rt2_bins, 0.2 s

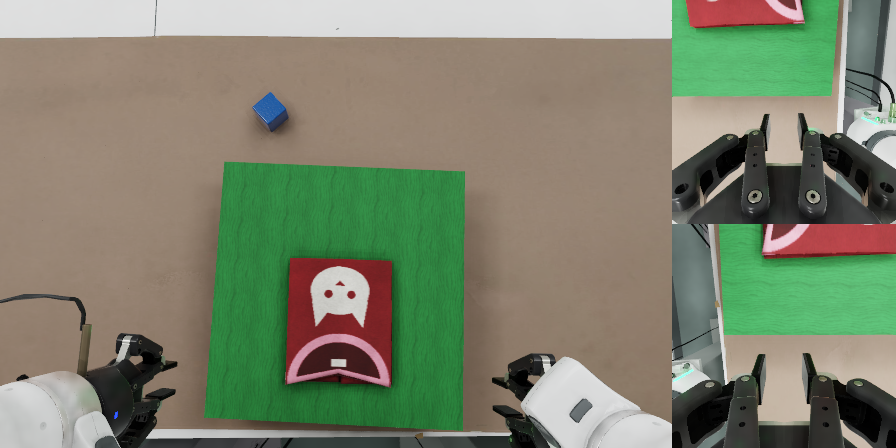R 279 -223 273, 1 17 -99, 100 -5 0, 32. L 299 222 272, 0 -17 -99, -100 5 0, 33. Camera 431 -11 863, 12 1 -99, 0 -100 -1

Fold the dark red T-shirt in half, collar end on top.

1 128 128 128 128 128 128 159 128 128 128 128 128 128 158
